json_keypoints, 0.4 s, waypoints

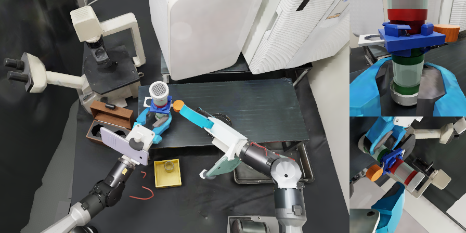R 340 -107 291, 66 68 -33, -24 60 76, 76. L 389 -13 203, 83 -56 -4, -56 -83 0, 33. Camera 57 -44 910, 40 -2 -92, -5 -100 0
{"right": {"points": [260.4, -187.8, 330.4, 350.8, -135.5, 254.4, 328.2, -77.8, 327.4]}, "left": {"points": [289.6, 53.5, 208.1, 374.2, -35.4, 203.3, 403.8, 8.5, 203.3]}}

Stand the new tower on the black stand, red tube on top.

{"right": {"points": [260.4, -187.8, 330.4, 351.0, -135.7, 254.1, 328.1, -77.6, 327.6]}, "left": {"points": [288.4, 53.8, 199.3, 382.2, -21.4, 192.3, 393.3, -4.9, 192.2]}}
